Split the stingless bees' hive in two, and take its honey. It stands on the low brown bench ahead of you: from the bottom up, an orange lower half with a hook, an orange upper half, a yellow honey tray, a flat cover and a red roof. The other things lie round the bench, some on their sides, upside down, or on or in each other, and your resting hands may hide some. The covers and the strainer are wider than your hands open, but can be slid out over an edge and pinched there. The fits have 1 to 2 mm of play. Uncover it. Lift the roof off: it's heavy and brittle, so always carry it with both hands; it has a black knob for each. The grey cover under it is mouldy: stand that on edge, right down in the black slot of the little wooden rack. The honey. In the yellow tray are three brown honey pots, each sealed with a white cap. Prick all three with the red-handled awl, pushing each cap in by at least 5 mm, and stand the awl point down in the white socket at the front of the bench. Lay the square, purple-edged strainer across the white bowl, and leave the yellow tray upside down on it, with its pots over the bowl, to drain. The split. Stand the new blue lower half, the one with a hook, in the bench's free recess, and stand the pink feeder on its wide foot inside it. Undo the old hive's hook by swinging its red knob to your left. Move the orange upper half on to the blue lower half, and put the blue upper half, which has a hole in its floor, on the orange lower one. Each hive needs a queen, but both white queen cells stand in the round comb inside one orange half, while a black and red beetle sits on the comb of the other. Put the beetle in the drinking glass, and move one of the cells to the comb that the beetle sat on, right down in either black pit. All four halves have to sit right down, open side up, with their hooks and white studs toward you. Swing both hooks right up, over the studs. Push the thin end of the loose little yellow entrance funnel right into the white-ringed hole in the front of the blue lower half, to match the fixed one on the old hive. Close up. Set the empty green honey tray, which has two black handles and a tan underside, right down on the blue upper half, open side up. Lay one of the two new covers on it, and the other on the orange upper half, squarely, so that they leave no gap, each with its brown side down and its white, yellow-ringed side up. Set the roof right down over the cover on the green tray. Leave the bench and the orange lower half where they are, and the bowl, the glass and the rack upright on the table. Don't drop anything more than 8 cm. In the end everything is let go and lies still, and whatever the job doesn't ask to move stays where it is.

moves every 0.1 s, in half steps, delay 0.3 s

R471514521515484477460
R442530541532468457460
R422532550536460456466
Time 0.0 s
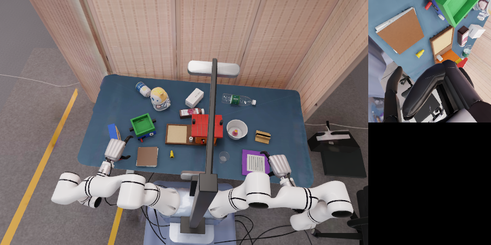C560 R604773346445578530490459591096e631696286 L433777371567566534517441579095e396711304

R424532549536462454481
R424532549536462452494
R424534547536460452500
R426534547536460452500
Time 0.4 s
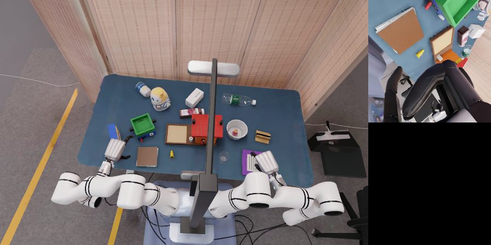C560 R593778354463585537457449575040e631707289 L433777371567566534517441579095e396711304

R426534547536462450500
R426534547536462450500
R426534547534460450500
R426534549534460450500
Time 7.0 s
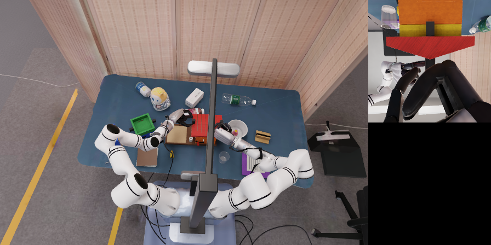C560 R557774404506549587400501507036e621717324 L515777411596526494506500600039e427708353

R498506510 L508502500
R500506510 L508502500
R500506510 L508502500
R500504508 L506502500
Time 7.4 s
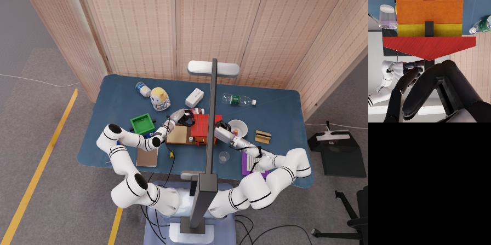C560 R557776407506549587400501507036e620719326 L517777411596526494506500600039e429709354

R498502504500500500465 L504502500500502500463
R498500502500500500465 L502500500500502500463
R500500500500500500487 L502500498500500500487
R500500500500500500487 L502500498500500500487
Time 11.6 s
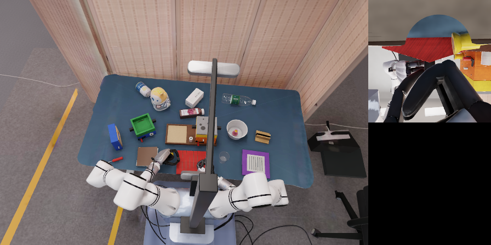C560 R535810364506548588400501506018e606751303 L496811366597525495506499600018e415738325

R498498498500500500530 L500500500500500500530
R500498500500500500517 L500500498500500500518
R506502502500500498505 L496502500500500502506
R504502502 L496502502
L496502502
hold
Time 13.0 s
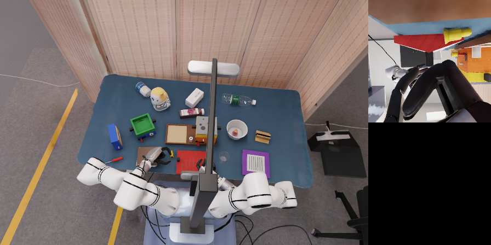C560 R536800361499562578403481513045e613744300 L482806367594533494507496600036e408727325

R517430561450520544500 L394458511509502528500
R513432571448522540500 L394460511509502528500
R510446584446524536500 L394458511509502528500
R508462592443524535500 L392458511509502530500
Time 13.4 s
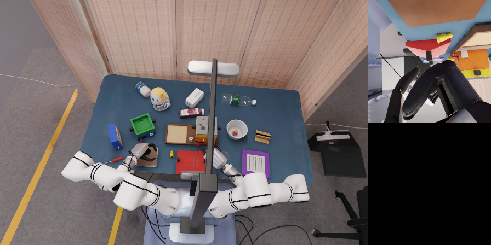C560 R540784371479581555418455536046e621733305 L461798369586550495510492599036e402710325

R506478596442524537500 L392458511509502530500
R506488600442526537500 L392460509509502530500
R507494602442526537500 L434476505507500518500
R505496602444526537500 L478492501
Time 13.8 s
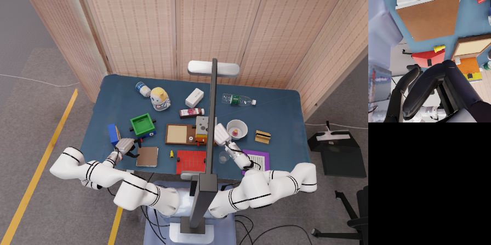C560 R542774389463589525441456567046e624720314 L440790371575567498514488598036e400695322

R500498600443528531500
R494500596443532527500
R485508579449538520500
R479516563452540512500
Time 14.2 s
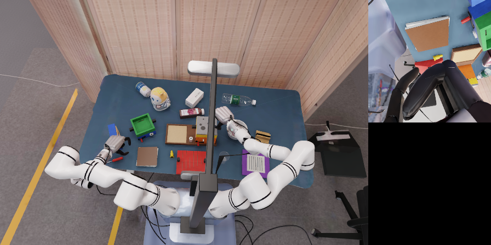C560 R544773410442581498466478592046e618705332 L429786372567574500515486598036e400689321

R475534527462538506500
R476544505472538503500
R487546483482520501500
R497526482496506500500
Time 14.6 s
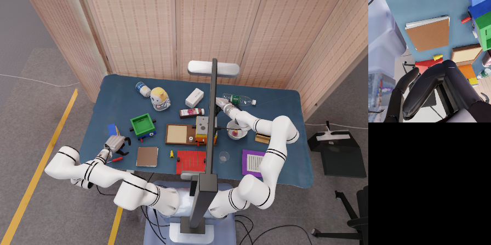C560 R541776426430570489494510599046e599689349 L429786372567574500515486598036e400689321

R504512490
R500506494
hold
hold
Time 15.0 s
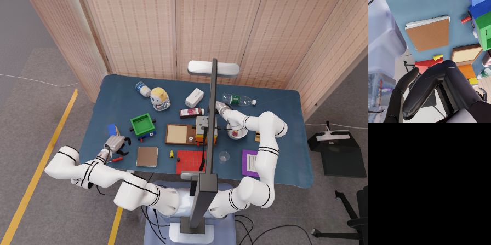C560 R539783423428569491507520598046e589687353 L429786372567574500515486598036e400689320

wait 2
R497508488
R495514478500498500500
R495512470
R497504470
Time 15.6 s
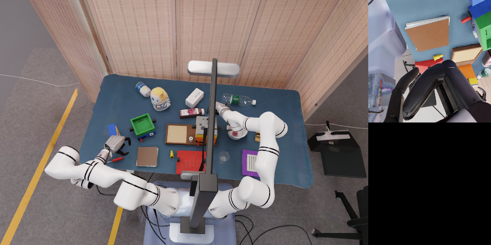C560 R539784423428569491507520598046e589687353 L429786372567574500515486598036e400689320

R499500472
R501498480
R501498484
R502498492
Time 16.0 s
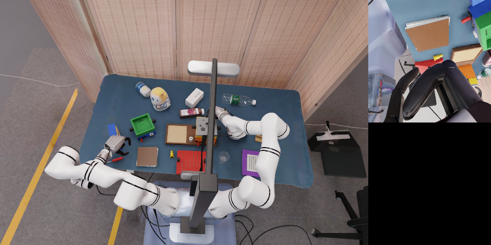C560 R538786416428568490506520598046e592689352 L429786372567574500515486598036e400689320

R502500492
R502498492
R502500490
R502498490
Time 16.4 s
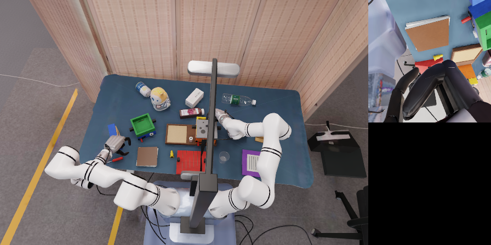C560 R538786413428569490506520598046e593689352 L429786372567574500515486598036e400689320

R499498488
R500498492
hold
hold
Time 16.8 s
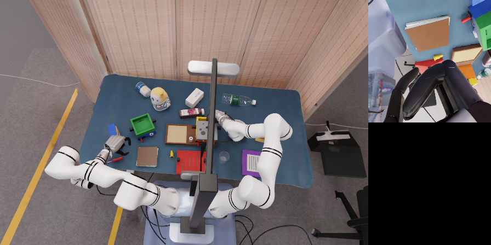C560 R538786411428569490506520598046e594689351 L429786372567574500515486598036e400689320

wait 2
R503486522
R504472542
R505448524497514512478
R504434492493526524478
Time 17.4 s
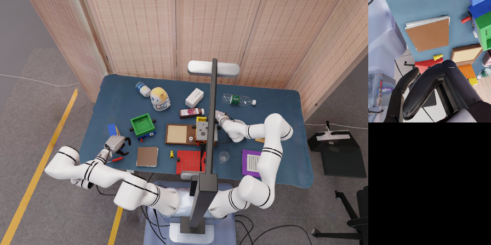C560 R538785411428569490506520598046e594688351 L429786372567574500515486598036e400689320

R513436467487532529491
R524444455483534531500
R531462435474538537500
R535476422468542543500
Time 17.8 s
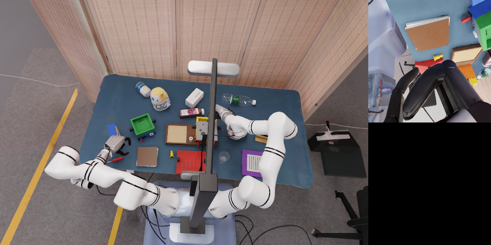C560 R539774413420559497515525596030e596680348 L429786372567574500515486598036e400689320

R536492418464542546500
R536500418462542546500
R535516422462542546500
R531530425464542546500
